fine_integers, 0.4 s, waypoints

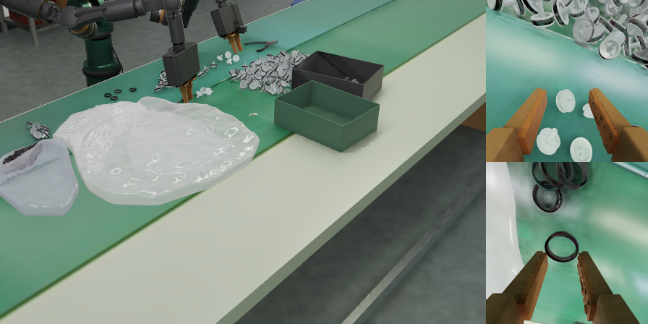R 629 -163 42, 17 -1 -99, -31 95 -6, 22. L 495 222 47, 44 -2 -90, 27 -95 16, 31. Camera 1802 -1306 826, -55 65 -53, 77 64 0
62880,-16261,4180,-4760,29394,-550,2186,49532,22154,4721,29367,4623,6697,3133

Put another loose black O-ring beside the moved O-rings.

59618,-16507,7905,-4528,29777,-706,2033,51577,16579,5773,29437,4600,6476,3108
